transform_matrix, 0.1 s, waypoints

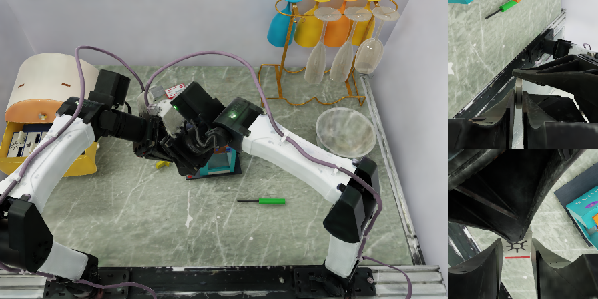R 226 64 222, 16 55 -82, 88 -46 -14, 27. L 244 86 235, 7 -82 -57, -17 -57 80, 7. Camera -180 3 960, 52 -4 -85, -2 -100 3
right matrix: 0.448 0.880 0.158 0.226 0.699 -0.455 0.552 0.064 0.558 -0.137 -0.819 0.222; gripper: 0.027
left matrix: 0.982 -0.174 0.070 0.244 -0.042 -0.570 -0.821 0.086 0.183 0.803 -0.567 0.235; gripper: 0.007

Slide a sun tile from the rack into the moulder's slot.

right matrix: 0.452 0.878 0.156 0.226 0.697 -0.457 0.553 0.064 0.557 -0.141 -0.819 0.222; gripper: 0.000
left matrix: 0.981 -0.178 0.079 0.245 -0.037 -0.568 -0.823 0.086 0.191 0.804 -0.563 0.236; gripper: 0.000
